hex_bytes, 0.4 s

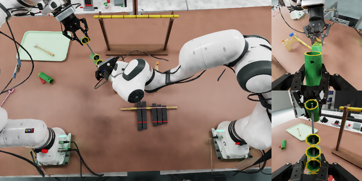R -199 770 438, -54 50 68, 79 2 61, 39. L -279 694 543, 47 74 -48, -78 10 -61, 40. Camera 1039, -2 93 36, 100 2 0

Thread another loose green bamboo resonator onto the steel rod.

800800800800800800FFF80980888D800800800FFF
